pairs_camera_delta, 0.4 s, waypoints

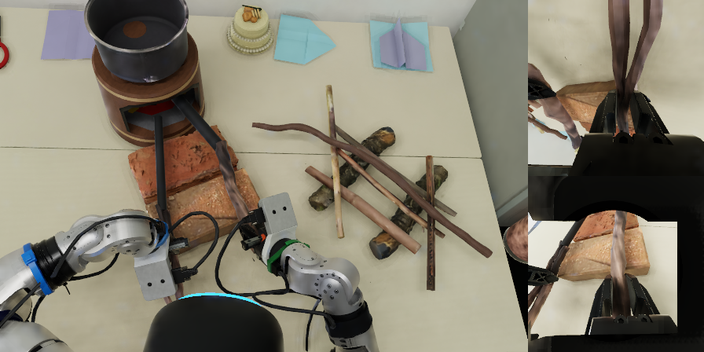R -28 88 825, -55 -32 77, 84 -23 50, 18. L -159 126 798, 15 32 94, -97 25 7, 15. Camera 847, 7 -45 -89

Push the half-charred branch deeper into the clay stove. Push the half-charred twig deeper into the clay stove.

R: position x=-8 y=-11 z=+5 rotation rx=+0.0 ry=-0.2 rz=-0.1 grip=-18 | L: position x=-2 y=-19 z=-5 rotation rx=-0.1 ry=-0.6 rz=-1.2 grip=-15
